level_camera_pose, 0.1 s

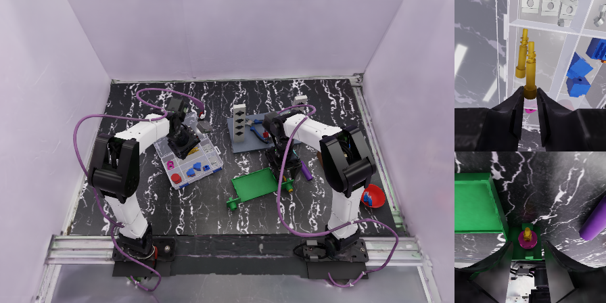R 189 899 424, 7 98 -16, 94 -1 33, 41. L -185 893 523, 22 96 17, 58 1 -82, 15. Camera 939, -2 86 51, 100 2 0
R547725356507598484594499533041 L454723381522596517558501418015

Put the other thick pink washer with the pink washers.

R547728355507598484594499533042 L454726379522596516557500418002
